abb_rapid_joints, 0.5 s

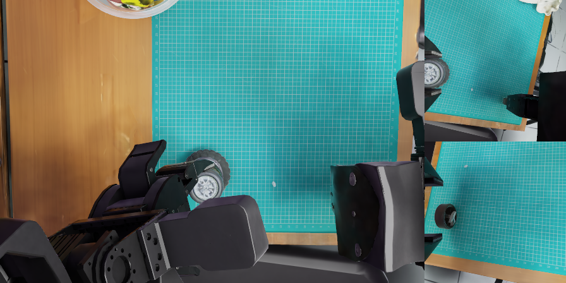R joints -34 -44 67 -82 -124 56 -49, 316 -179 63, -15 19 -97, 6 -98 -20, 55. L joints -30 34 -68 -114 27 63 -16, 332 1 108, 13 -48 -87, -97 -25 0, 37. Camera 453 6 712, -12 -2 -99, 1 -100 2
T_ROB_R: MoveAbsJ [-34.4,-43.7,66.8,-82.4,-124.5,55.6,-49.3], vmax, fine, tool0;
T_ROB_R: g_MoveTo 55.2;
T_ROB_L: MoveAbsJ [-29.8,34.5,-67.7,-113.8,26.8,63.3,-16.4], vmax, fine, tool0;
T_ROB_L: g_MoveTo 37.3;

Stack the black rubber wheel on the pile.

T_ROB_R: g_MoveTo 56.3;
T_ROB_L: MoveAbsJ [-29.6,34.1,-68.4,-111.6,26.0,61.1,-16.8], vmax, fine, tool0;
T_ROB_L: g_MoveTo 51.7;
